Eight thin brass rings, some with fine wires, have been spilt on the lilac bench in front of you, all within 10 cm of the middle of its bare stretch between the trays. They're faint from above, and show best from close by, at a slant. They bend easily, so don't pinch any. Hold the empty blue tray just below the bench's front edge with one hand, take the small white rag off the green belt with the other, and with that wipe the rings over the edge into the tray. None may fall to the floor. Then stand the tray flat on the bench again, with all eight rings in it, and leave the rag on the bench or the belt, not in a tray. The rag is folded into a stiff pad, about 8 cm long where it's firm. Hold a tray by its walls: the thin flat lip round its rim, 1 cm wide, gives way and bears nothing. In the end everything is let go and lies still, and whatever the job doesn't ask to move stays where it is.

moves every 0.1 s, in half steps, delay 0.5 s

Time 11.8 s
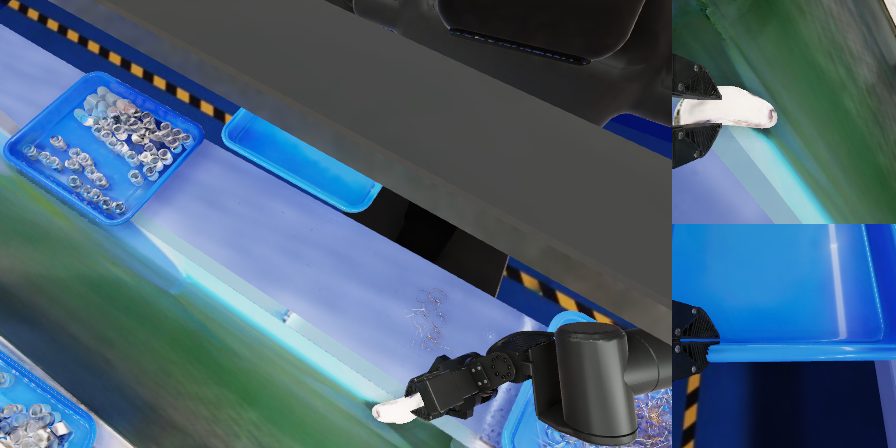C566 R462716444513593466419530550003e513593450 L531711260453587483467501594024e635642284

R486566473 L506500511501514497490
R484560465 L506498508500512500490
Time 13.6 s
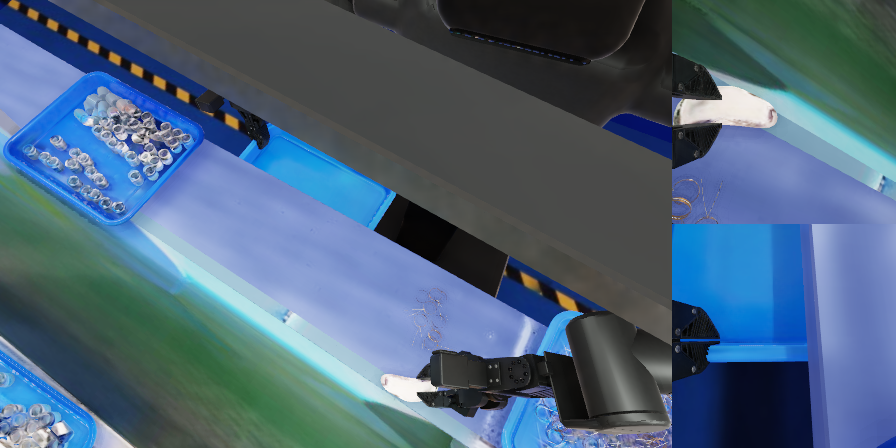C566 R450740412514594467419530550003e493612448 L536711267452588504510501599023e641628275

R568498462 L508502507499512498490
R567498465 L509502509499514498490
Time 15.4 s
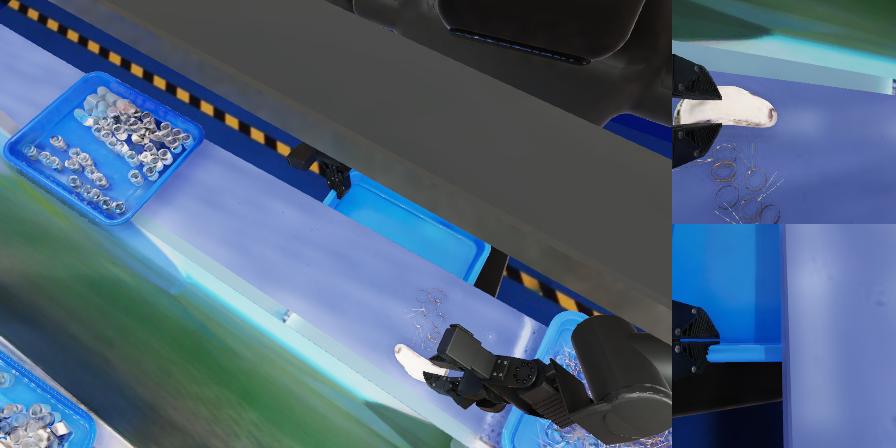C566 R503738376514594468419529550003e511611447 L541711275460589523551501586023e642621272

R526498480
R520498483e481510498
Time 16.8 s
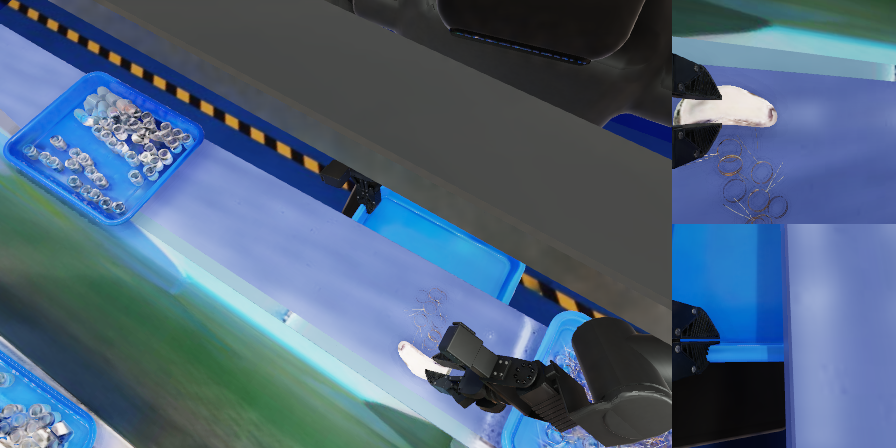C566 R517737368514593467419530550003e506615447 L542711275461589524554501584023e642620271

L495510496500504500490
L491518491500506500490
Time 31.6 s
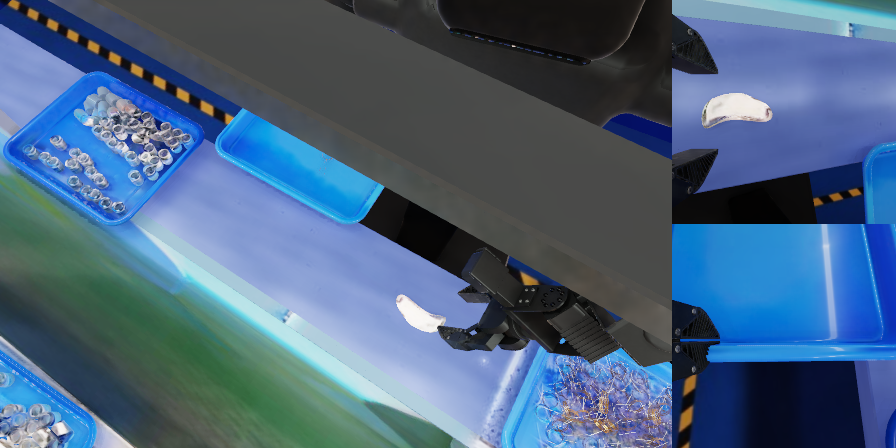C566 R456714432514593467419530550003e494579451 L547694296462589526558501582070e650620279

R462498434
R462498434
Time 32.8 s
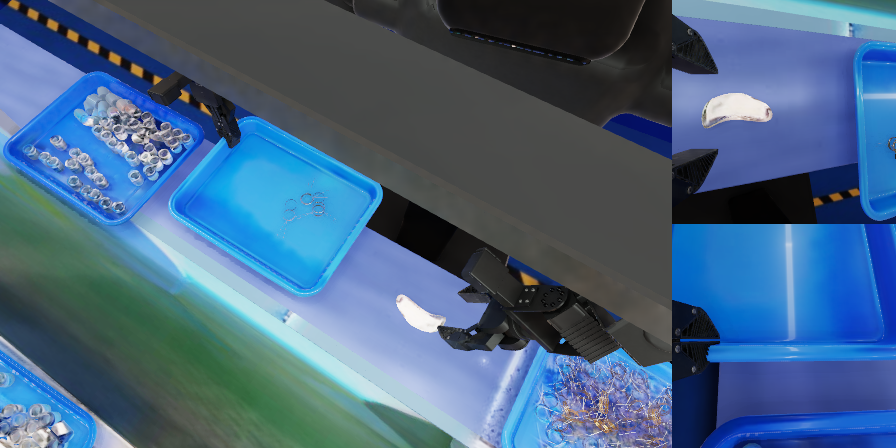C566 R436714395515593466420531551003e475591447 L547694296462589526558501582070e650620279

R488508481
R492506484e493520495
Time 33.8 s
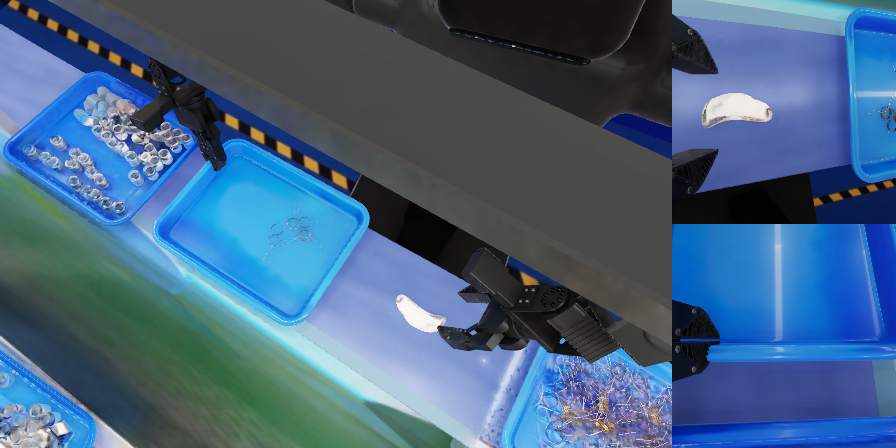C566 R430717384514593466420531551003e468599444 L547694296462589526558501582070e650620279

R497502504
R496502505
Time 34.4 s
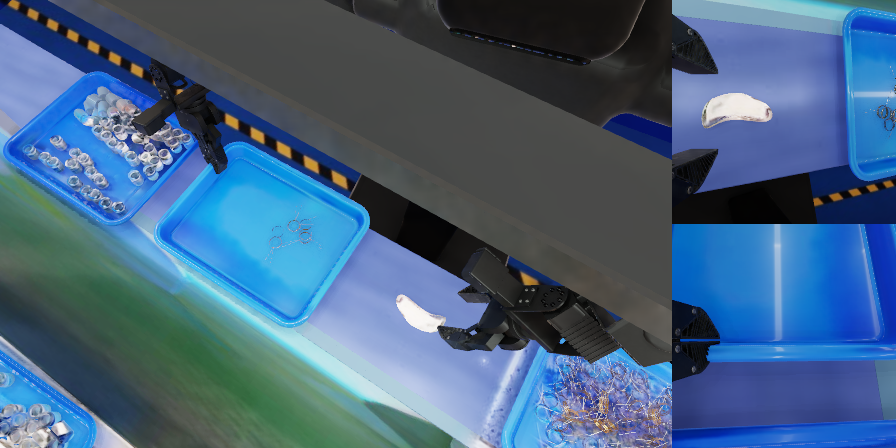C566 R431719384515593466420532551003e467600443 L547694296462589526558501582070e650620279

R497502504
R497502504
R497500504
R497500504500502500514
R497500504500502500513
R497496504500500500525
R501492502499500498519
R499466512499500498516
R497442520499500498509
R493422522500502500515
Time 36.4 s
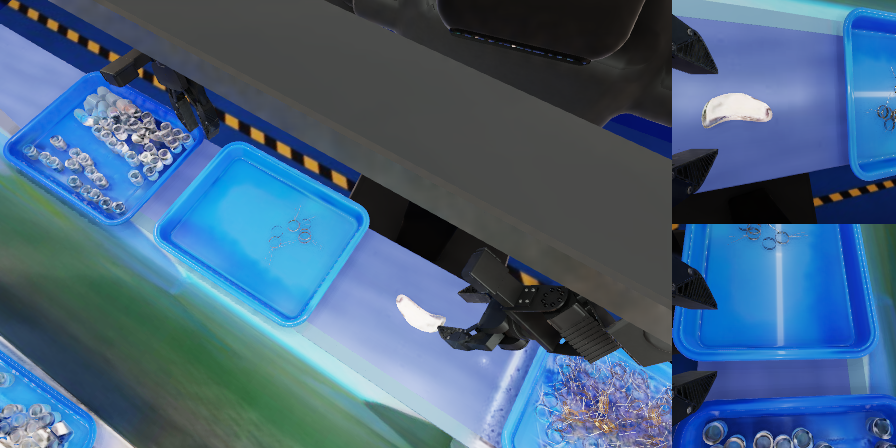C566 R428693390514593467420531552058e475586447 L547694296462589526558501582070e650620279

hold
hold
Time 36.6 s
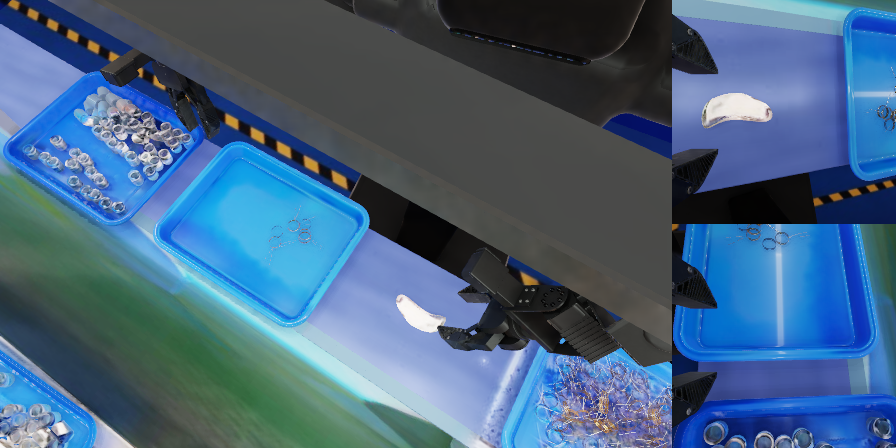C566 R428693390514593467420531552059e475587447 L547694296462589526558501582070e650620279

hold
hold
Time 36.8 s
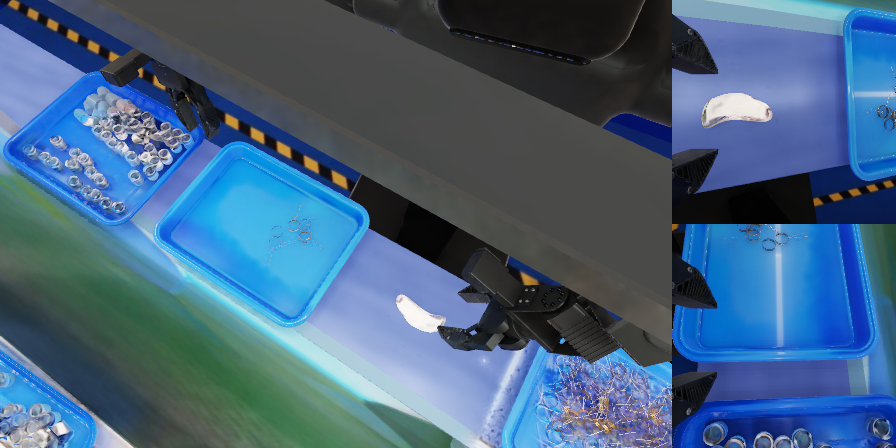C566 R428692390514593466421531552059e475587447 L547694296462589526558501582070e650620279

hold
hold
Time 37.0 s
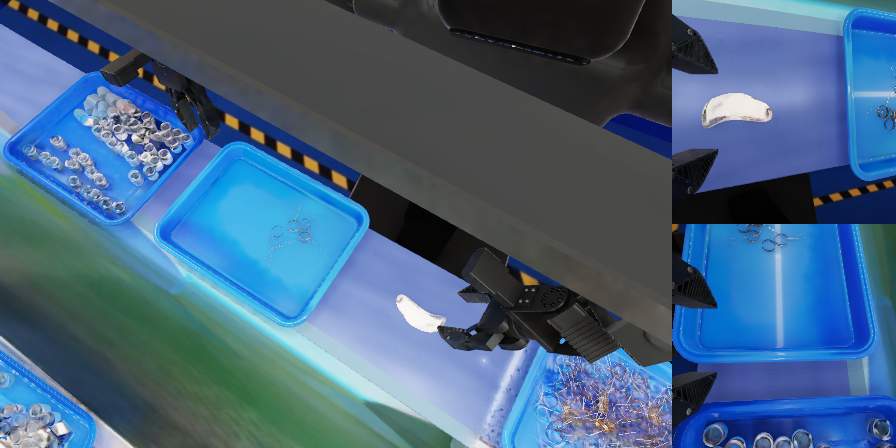C566 R428692390514593466421531552059e475587447 L547694296462589526558501582070e650620279

hold
hold
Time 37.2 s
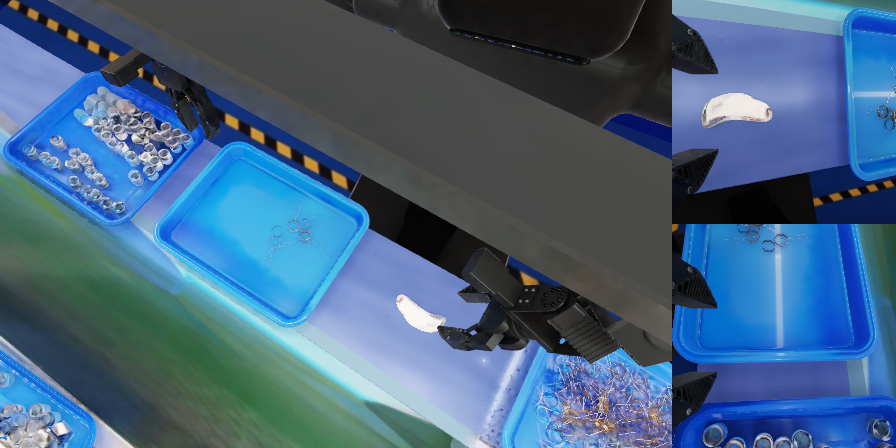C566 R428692389515593466421531552059e475587447 L547694296462589526558501582070e650620279

hold
hold
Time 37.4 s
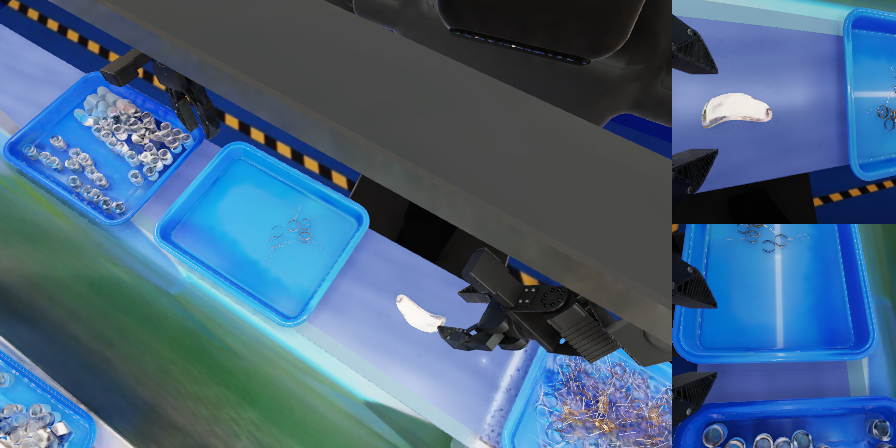C566 R428692389515593466421531552059e475587447 L547694296462589526558501582070e650620279

hold
hold
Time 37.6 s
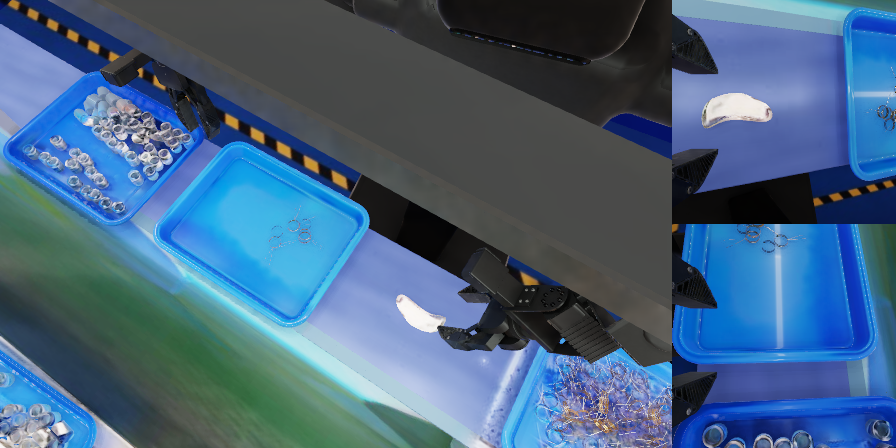C566 R428692389515593466421531552059e475587447 L547694296462589526558501582070e650620279

done
